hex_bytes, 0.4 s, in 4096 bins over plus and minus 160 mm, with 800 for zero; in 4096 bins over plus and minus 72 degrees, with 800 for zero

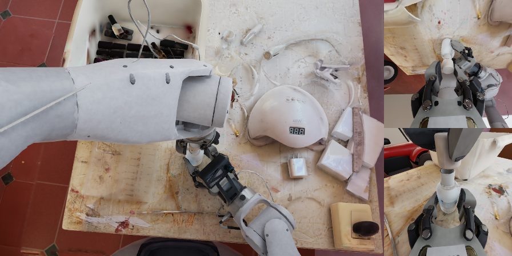R 3 803 208, -67 11 73, 74 0 68, 47. L 6 714 205, 0 100 0, 99 0 -15, 28. Camera 853, 0 95 32, 100 0 0

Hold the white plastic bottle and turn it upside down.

7FE8068007FD8037FEFCD7F680086B7FD7FD7FBFFF
